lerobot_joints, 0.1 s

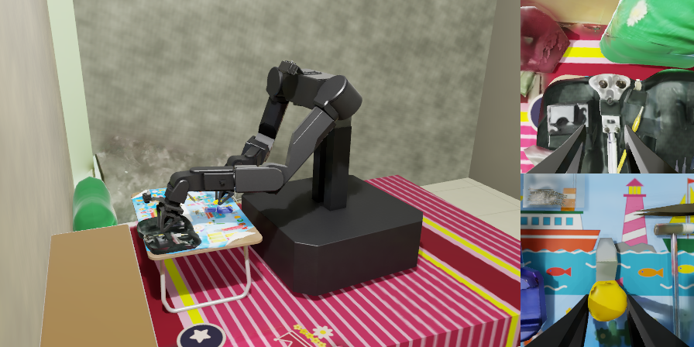R joints -6 25 50 -108 -16 -57 69, 439 -159 14, 44 -4 -90, -8 -100 1, 37. L joints 44 4 -24 48 13 21 -64, 737 78 63, 44 0 -90, 0 -100 0, 38. Torso joints 300. Base. Camera 1062 1552 796, -40 -85 -34, -90 43 0
{"right_j1.pos": -6.4, "right_j2.pos": 25.0, "right_j3.pos": 50.1, "right_j4.pos": -108.2, "right_j5.pos": -16.0, "right_j6.pos": -57.0, "right_j7.pos": 68.9, "right_grip.pos": 37, "left_j1.pos": 43.9, "left_j2.pos": 4.5, "left_j3.pos": -24.4, "left_j4.pos": 47.7, "left_j5.pos": 13.5, "left_j6.pos": 20.7, "left_j7.pos": -64.2, "left_grip.pos": 38, "t1.pos": 300.0, "forward.pos": 0.0, "left.pos": 0.0, "turn_left.pos": 0.0}

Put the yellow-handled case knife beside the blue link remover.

{"right_j1.pos": -6.1, "right_j2.pos": 24.7, "right_j3.pos": 50.1, "right_j4.pos": -108.4, "right_j5.pos": -16.0, "right_j6.pos": -56.9, "right_j7.pos": 68.9, "right_grip.pos": 0, "left_j1.pos": 43.9, "left_j2.pos": 4.8, "left_j3.pos": -24.5, "left_j4.pos": 47.7, "left_j5.pos": 13.5, "left_j6.pos": 20.7, "left_j7.pos": -64.3, "left_grip.pos": 39, "t1.pos": 300.0, "forward.pos": 0.0, "left.pos": 0.0, "turn_left.pos": 0.0}
